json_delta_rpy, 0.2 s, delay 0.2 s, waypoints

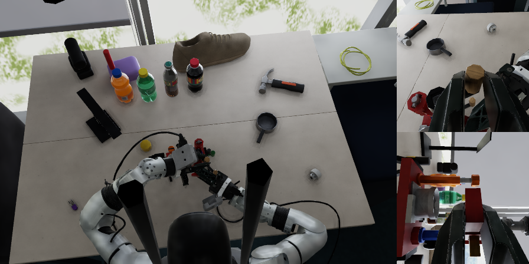R 291 0 146, 62 79 2, -4 0 100, 12. L 288 -26 228, 24 -88 -40, -97 -22 -11, 15. Camera -27 12 1047, 44 -3 -90, -8 -100 -1

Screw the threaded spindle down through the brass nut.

{"right": {"position": {"x": 0.7, "y": -0.7, "z": 0.2}, "rotation": {"roll": -0.1, "pitch": -0.1, "yaw": -0.5}, "grip": 0.00}, "left": {"position": {"x": -4.4, "y": 20.4, "z": 2.0}, "rotation": {"roll": -1.8, "pitch": 5.1, "yaw": -0.4}, "grip": 0.00}}
